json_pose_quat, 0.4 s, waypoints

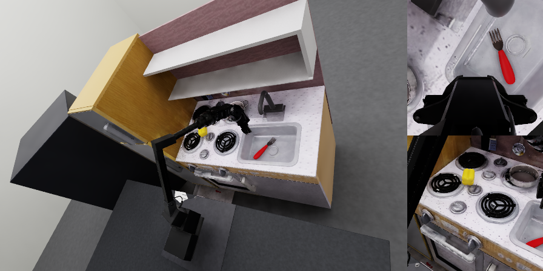R 403 -117 58, 8 1 -100, -82 -56 -7, 33. Camera -1 -503 731, 38 61 -69, 30 -79 -54
{"arm": {"position": [0.403, -0.117, 0.058], "rotation": [0.024, -0.883, 0.467, -0.033], "gripper": 0.033}}

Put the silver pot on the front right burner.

{"arm": {"position": [0.468, -0.033, 0.061], "rotation": [0.058, -0.784, 0.616, -0.053], "gripper": 0.031}}
